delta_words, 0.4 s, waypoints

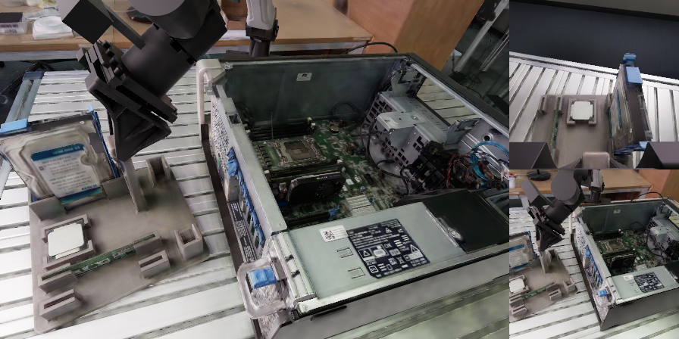R -142 261 270, -67 64 -38, -49 0 87, 28. Camera 397, 8 73 68, 99 -11 0

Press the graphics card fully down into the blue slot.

R left 3 down 1 away 1 tipaway 1 cw 1 tipleft 1 close 28
